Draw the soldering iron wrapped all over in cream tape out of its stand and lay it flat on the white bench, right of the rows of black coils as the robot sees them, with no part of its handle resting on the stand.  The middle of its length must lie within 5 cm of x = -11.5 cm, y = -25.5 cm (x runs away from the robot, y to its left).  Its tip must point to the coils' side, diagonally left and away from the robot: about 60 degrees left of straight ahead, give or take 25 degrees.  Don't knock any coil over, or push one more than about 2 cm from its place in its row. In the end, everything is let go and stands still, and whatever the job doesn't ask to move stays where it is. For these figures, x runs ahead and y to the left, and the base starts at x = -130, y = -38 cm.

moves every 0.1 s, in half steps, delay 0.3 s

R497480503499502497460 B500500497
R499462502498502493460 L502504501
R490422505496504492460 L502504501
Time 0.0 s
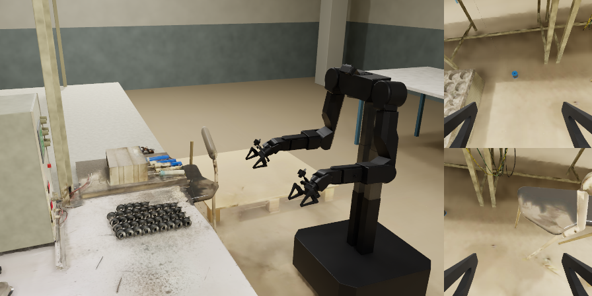C520 R539721790419555479466486593099e647695835 L580715661423551462464514592099e693694696

R482396509496506494472
R475374510495508496488
R478372514494508492500
R479370512494508494500
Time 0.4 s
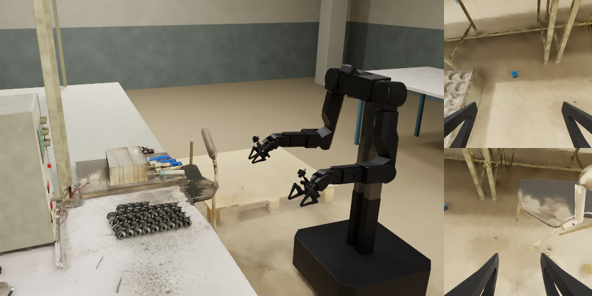C520 R540714791424563481468490594044e645695835 L580715662423551462464514592099e693694696

R478372516496510494500
R481386512496508494500
R482394511495506496500
R488412511497506497500
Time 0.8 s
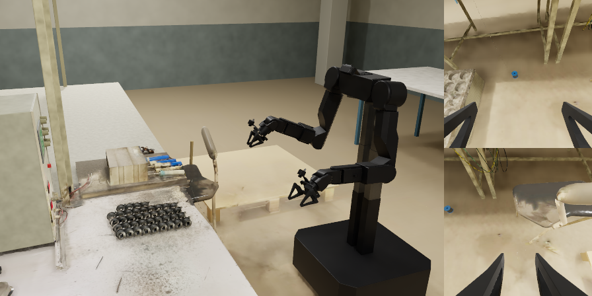C520 R537692794431570484473496596036e635693832 L580715662423551462464514592099e693694696

R488424511499504497500
R494458506
R494480504
hold
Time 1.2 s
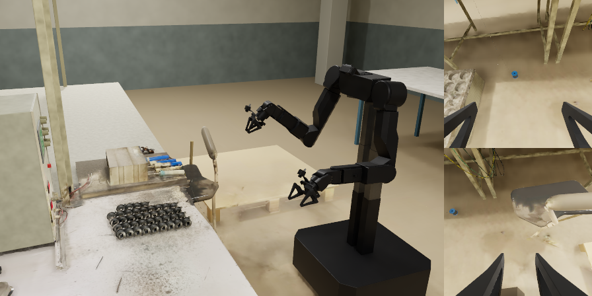C520 R535674795435574485478500598036e623689829 L580715662423551462464514592099e693694696

hold
hold
hold
B505500502
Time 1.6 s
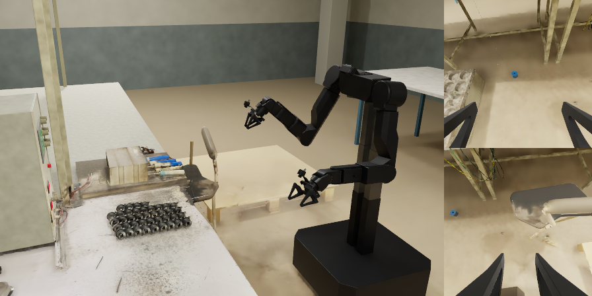C520 R534670796434574486478500598036e619687828 L580715662423551462464514592099e693694696

B510500504
B514501506
B518501506
B520501507
B520501507
B521501507
B521502507
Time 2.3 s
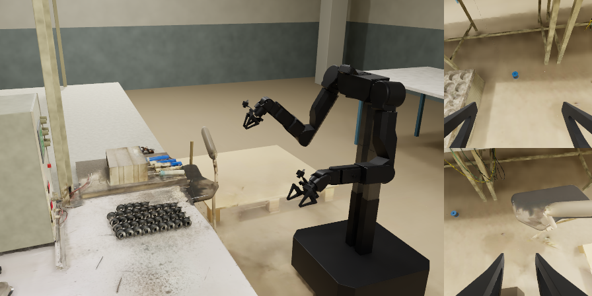C520 R531670794434574485478500597036e617687827 L578715660423551462463514592099e691694695

B521502507
B520502507
B520502506
B520502507
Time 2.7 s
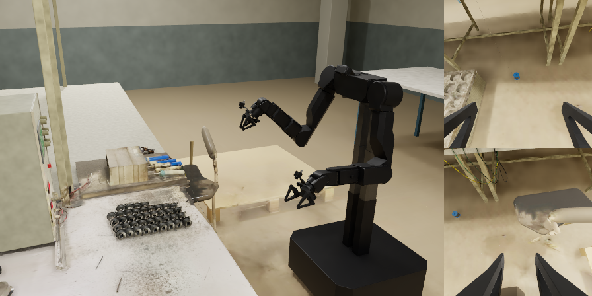C520 R526670790434574484476500597036e611687824 L575715656424551461462514591099e688694693

B520502507
B521502507
B521502507
B521503507
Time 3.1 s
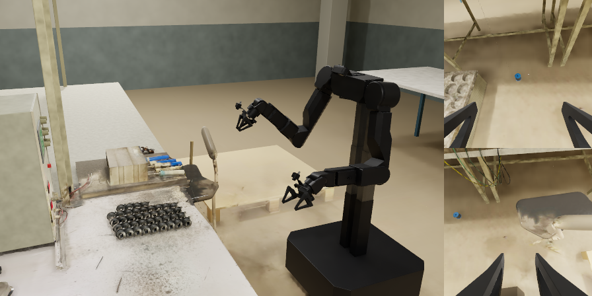C520 R521670785435574483475500597036e606687821 L572715653424551459461514591099e684694691

B521503507
B520503506
B520502507
B520502507
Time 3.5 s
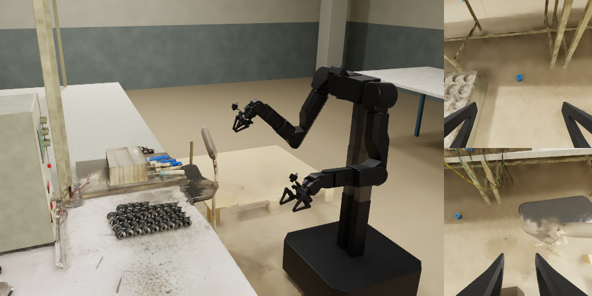C520 R516670781435574482474500596036e601687818 L569715649425551458460514590099e681694689

B520502507
B520502507
B521502507
B521502507
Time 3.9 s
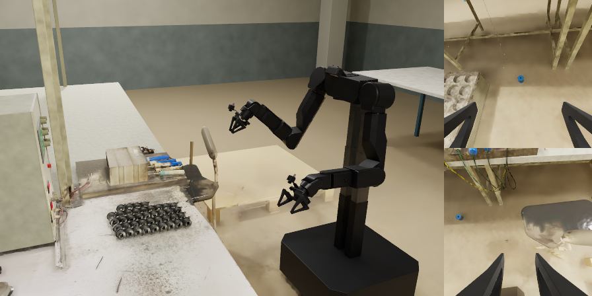C520 R512670776435574482472500596036e595687814 L566715645425551457458514590099e677694687

B521502507
B521502507
B521502506
B520502506
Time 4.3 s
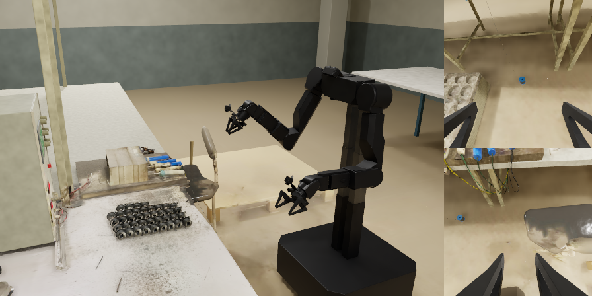C520 R507670772435574481471500596036e590687811 L564715641426551456457514589099e674694685

B520503507
B520503507
B520503507
B521502507
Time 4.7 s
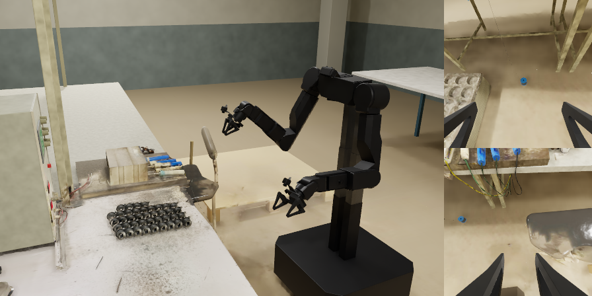C520 R503670767436574480470500595036e585687808 L561715638427551455456514589099e670694682

B521502507
B521502506
B521502506
B521502507
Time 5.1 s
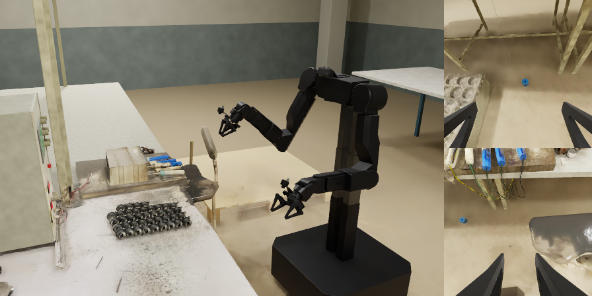C520 R498670762436574479468500595036e580687804 L558715634427551454455514588099e667694680

B520502507
B520502507
B520502507
B520502507
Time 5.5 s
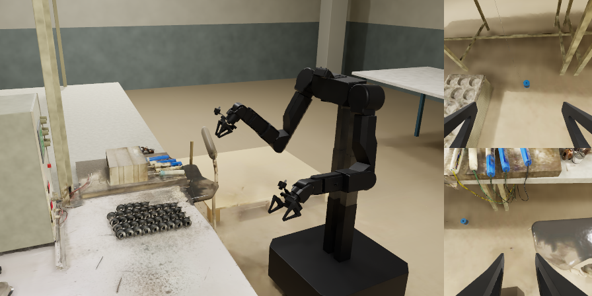C520 R494670758436574478467500594036e575687800 L555715630428551453453514587099e664694677

B521502507
B521502506
B521502507
B521502507
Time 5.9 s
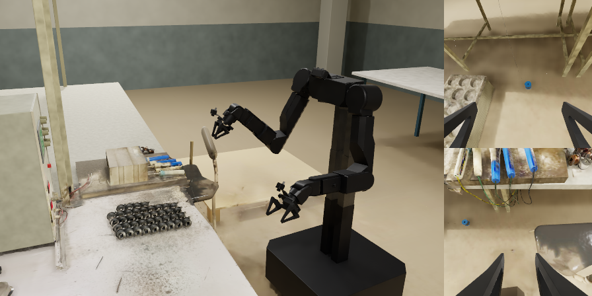C520 R489670753437574477466500594036e570687797 L553715626429551452452514587099e660694675

B521502507
B520502507
B520502507
B520502506
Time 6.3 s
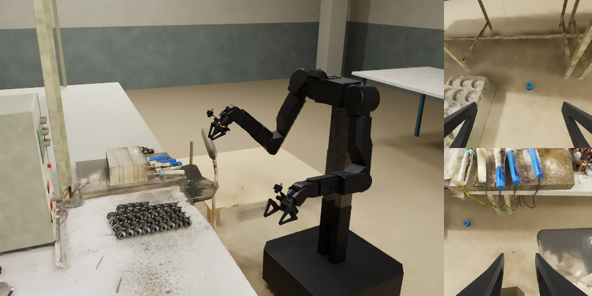C520 R485670748437574476464500593036e565687793 L550715622429551451451514586099e657694673

B521502506
B521502507
B521502507
B521502507
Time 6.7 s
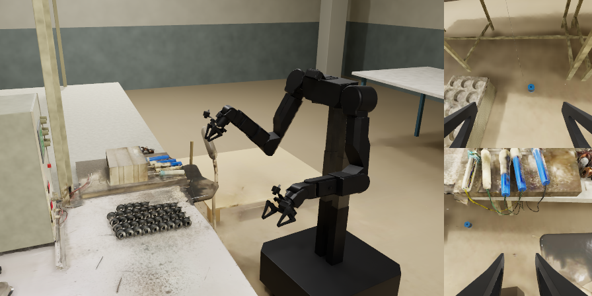C520 R481670743437574475463500593036e560687789 L548715618430551450450514585099e654694670

B521502507
B520502507
B520502507
B520502507
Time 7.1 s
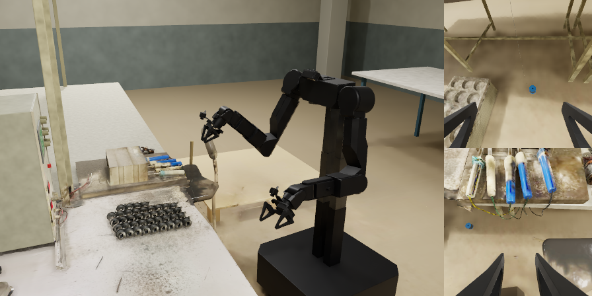C520 R476670738438574474462500592036e555687785 L545715614431551449449514585099e651694668

B521502507
B521502506
B521502506
B521502507
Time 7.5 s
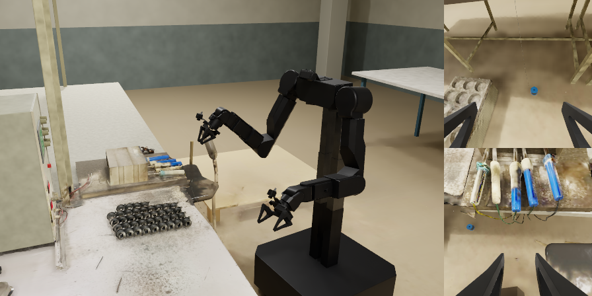C520 R472670733438574474460500592036e550687781 L543715610431551448447514584099e648694665

B521502507
B521502507
B521502507
B521502507
